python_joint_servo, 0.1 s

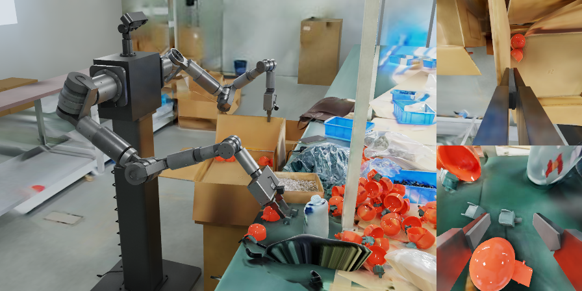R joints 152 -85 -98 -50 9 71 3, 780 -311 349, 64 0 -77, 0 -100 -1, 56. L joints -131 -60 110 -95 -44 123 -29, 510 557 413, 0 1 -100, 8 -100 -1, 0. Camera 1031 -1676 1093, -32 88 -34, 94 34 0
right.servo_j([2.649, -1.475, -1.718, -0.867, 0.149, 1.239, 0.059])
right.gripper.move(0.056)
left.servo_j([-2.288, -1.044, 1.920, -1.661, -0.761, 2.151, -0.502])
left.gripper.move(0.000)

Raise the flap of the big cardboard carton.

right.servo_j([2.650, -1.477, -1.719, -0.852, 0.150, 1.229, 0.056])
left.servo_j([-2.291, -1.055, 1.930, -1.666, -0.758, 2.155, -0.523])
